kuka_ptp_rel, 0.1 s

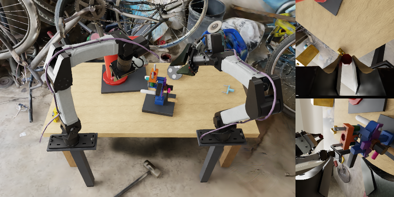R joints 15 60 44 -18 -37 47, 245 -138 669, 48 75 -45, 6 -54 -84, 55. L joints -56 95 87 -76 -24 6, 219 136 641, 40 14 -90, -79 -45 -42, 19. Camera -578 26 1402, 66 -3 -75, -4 -100 0

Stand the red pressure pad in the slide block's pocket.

R: PTP_REL {A1 0.03, A2 -0.05, A3 -0.01, A4 -0.06, A5 0.08, A6 0.01}
L: PTP_REL {A1 -1.82, A2 -0.22, A3 -0.27, A4 5.94, A5 -2.83, A6 -3.90}
L: GRIP(0.0)
